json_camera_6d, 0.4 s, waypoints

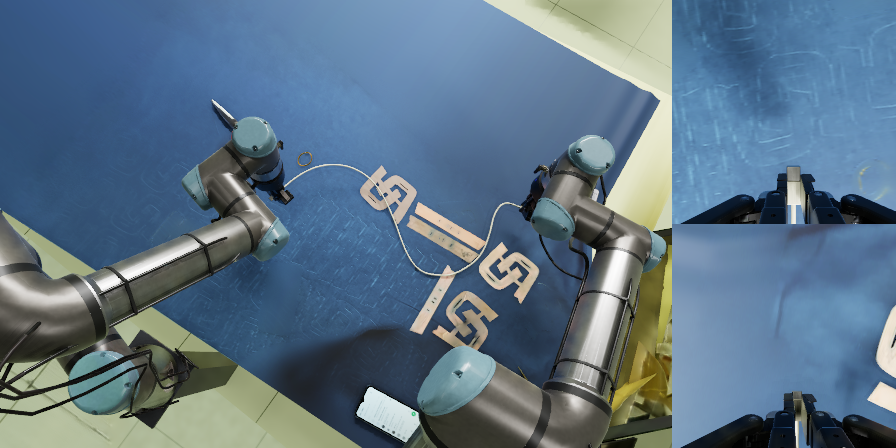R 466 -40 1133, 0 28 96, -41 88 -26, 10. L -151 -75 1138, 0 27 96, -70 -68 19, 14. Camera 1140, 0 -28 -96
{"right": {"position": [0.466, -0.040, 1.133], "rotation": [0.914, 0.389, -0.113, -0.405, 0.877, -0.259], "gripper": 0.010}, "left": {"position": [-0.151, -0.075, 1.138], "rotation": [-0.709, 0.678, -0.193, -0.705, -0.683, 0.192], "gripper": 0.014}}

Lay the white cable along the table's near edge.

{"right": {"position": [0.454, -0.073, 1.006], "rotation": [0.913, 0.391, -0.114, -0.407, 0.877, -0.254], "gripper": 0.001}, "left": {"position": [-0.148, -0.108, 1.015], "rotation": [-0.709, 0.678, -0.194, -0.705, -0.682, 0.193], "gripper": 0.000}}
